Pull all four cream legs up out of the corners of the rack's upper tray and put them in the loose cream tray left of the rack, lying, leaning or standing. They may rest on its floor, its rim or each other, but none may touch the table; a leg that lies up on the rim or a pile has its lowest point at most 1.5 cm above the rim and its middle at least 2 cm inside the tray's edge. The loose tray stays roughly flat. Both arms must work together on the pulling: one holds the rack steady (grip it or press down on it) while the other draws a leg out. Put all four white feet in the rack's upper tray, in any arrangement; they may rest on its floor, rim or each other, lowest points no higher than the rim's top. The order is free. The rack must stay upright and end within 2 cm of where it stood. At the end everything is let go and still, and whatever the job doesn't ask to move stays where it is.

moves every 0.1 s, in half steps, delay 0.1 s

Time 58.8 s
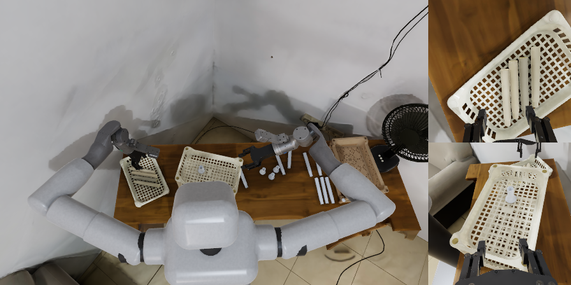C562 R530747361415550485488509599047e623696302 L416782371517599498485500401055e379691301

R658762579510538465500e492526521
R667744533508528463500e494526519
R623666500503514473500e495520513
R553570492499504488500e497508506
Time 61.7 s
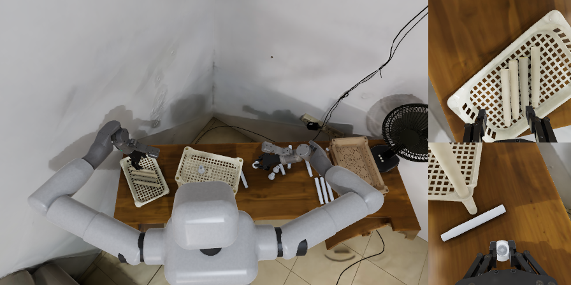C562 R548789379426566510512499599016e620701309 L416782371517599498485500401055e379691301

R355290496514484517490e501468494
R376310468513482511490e501470492
R408350456511484505490e503476492
R448406464508488503490e501486494
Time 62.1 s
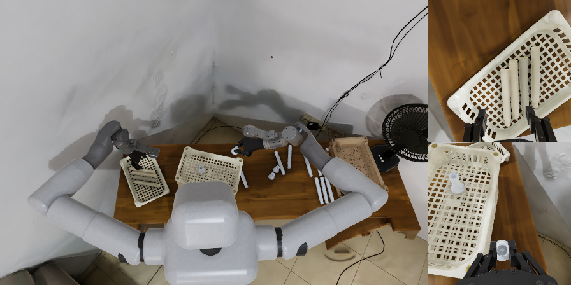C562 R521751377419559507503493600016e620695309 L416782371517599498485500401055e379691301

R480460484504496502490e502494496
R498492498
hold
hold
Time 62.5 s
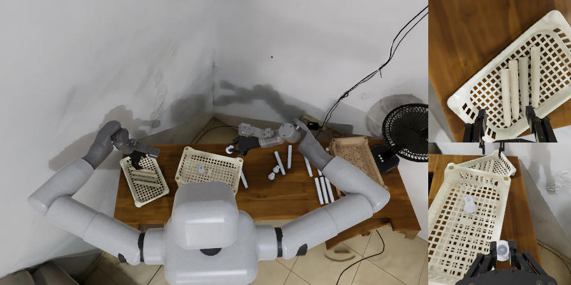C562 R516743374418558505499490600016e620694309 L416782371517599498485500401055e379691301

hold
R485510494498500498490e497502506
R448538472493498491490e485506530
R410570436488494481490e470512554
R395586409485490478490e461520565
R408578404490488481490e460524559
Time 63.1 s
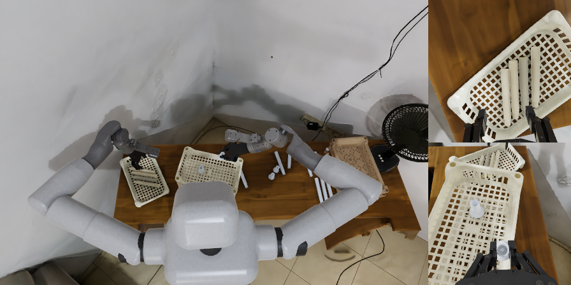C562 R505753367424565502499496600016e617695315 L416782371517599498485500401055e379691301

R441550428495490489490e472520537
R476520465498496496490e488510515
R493502491
hold
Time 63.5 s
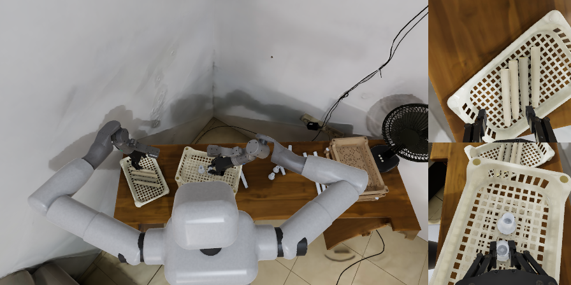C562 R495761356429570496494499600016e612698322 L416782371517599498485500401055e379691301

hold
hold
R500500500498500500533
R500500500500500500533
R500500500500498500527
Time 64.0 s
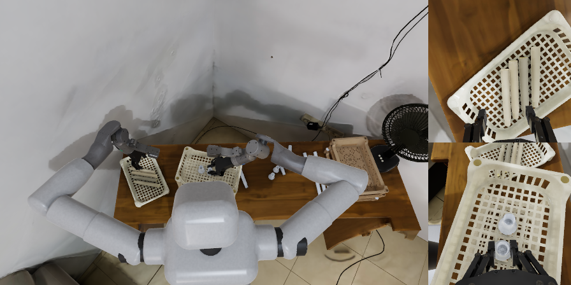C562 R495761356429570496494500600030e612698322 L416782371517599498485500401055e379691301

R500500498500498500508
hold
hold
hold
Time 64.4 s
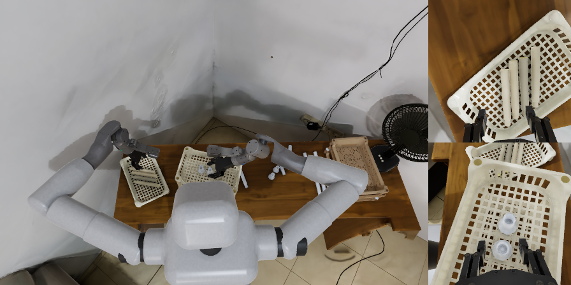C562 R495761355429570496494500600047e612698322 L416782371517599498485500401055e379691301

R504494502502498498500e500494500
R518480502504490498500e503476494
R541464503507482493500e506458485
R564452511511478491500e511444475
R578442511513476488500e512438466
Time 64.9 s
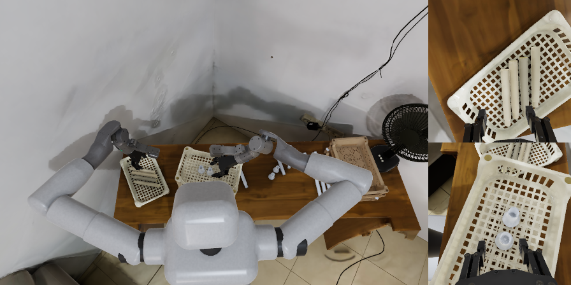C562 R500757355432573490483498599047e613693320 L416782371517599498485500401055e379691301

R588442510514476484500e514442460
R587444506512480483500e512450460
R575454504508484485500e510462465
R549470504507492491500e507478477
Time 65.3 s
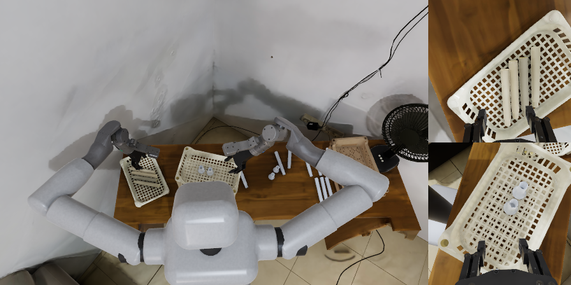C562 R517746354443581485466494594047e615682313 L416782371517599498485500401055e379691301

R521488504e505492487
R506496501
hold
hold
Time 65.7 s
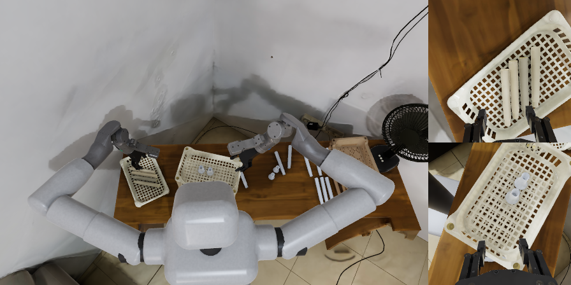C562 R522743355445582485464492593047e616681310 L416782371517599498485500401055e379691301

hold
R516520518500502500500e502508502
R559572560502510500500e508528501
R623644591501520494500e516554498
R684706578496524484500e521568492
R716734526490522479500e520568484
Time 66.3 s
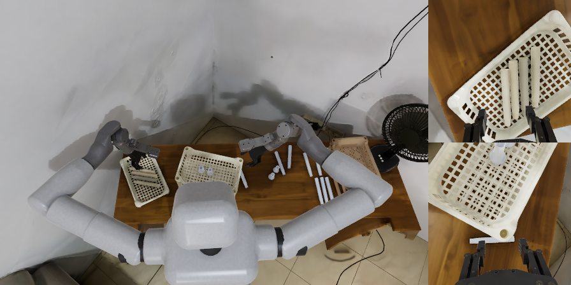C562 R539763368447585492470490595047e618687310 L416782371517599498485500401055e379691301

R706710474487514477500e518556480
R646640457488508481500e512536483
R562558475493504493500e505514493
R511512495
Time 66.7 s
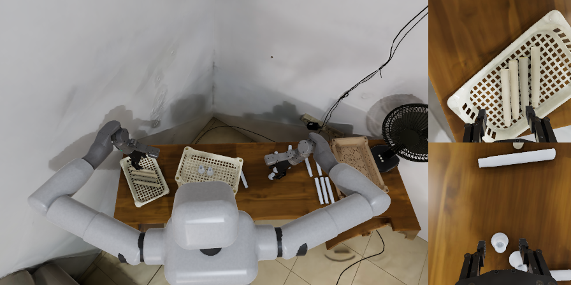C562 R573797366459591490477500597047e621696307 L416782371517599498485500401055e379691301

hold
hold
hold
R498514502e497502506
R498540502e492508519
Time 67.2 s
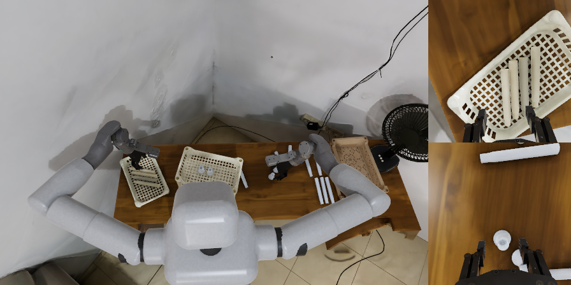C562 R574798366458590491477500597047e621697307 L416782371517599498485500401055e379691301

R500548498e489510523
R499528494e493506513
R500508496
hold
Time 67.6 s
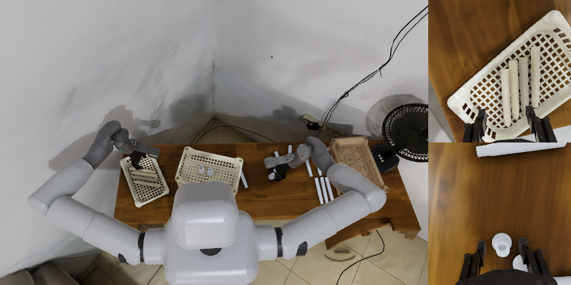C562 R574804366458590491477500597047e620698310 L416782371517599498485500401055e379691301

hold
hold
R500502500500500500460
R500500500500500500460
R500500500500500500466
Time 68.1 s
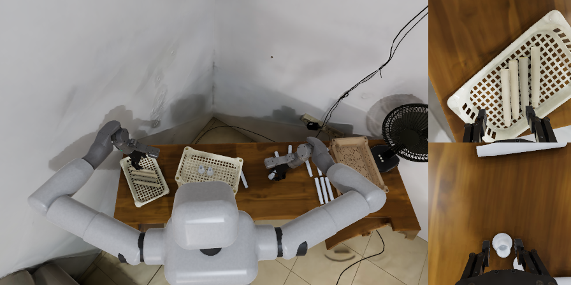C562 R574804366458590490477500597025e620698310 L416782371517599498485500401055e379691301

R500500502500500500485
R500500502500500500486
R498500500500500500486e504508496
Re504508496
